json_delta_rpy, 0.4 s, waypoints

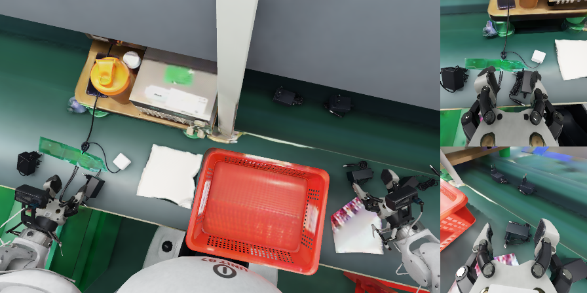R 383 -368 86, 76 57 -30, 60 -80 3, 90. L 172 449 86, 91 -4 -42, -4 -100 -1, 68. Camera 229 30 897, 17 4 -98, 23 -97 0

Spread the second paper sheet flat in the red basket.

{"right": {"position": {"x": -20.6, "y": -21.0, "z": -0.6}, "rotation": {"roll": -13.6, "pitch": 8.9, "yaw": 24.9}, "grip": 0.65}, "left": {"position": {"x": 7.8, "y": 50.2, "z": 4.2}, "rotation": {"roll": 0.2, "pitch": 20.0, "yaw": 21.4}, "grip": 0.68}}
